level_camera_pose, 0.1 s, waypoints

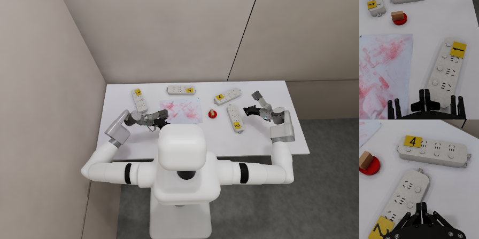R 445 1144 671, -46 69 55, 76 -1 65, 0. L -53 1135 547, 74 65 16, 16 6 -99, 0. Camera 1250, 1 89 46, 100 -1 0
R611786418454569555576499565000 L487784387574565516516506401000

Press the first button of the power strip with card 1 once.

R614787417454571554576500565000 L487786380571571504506500400000
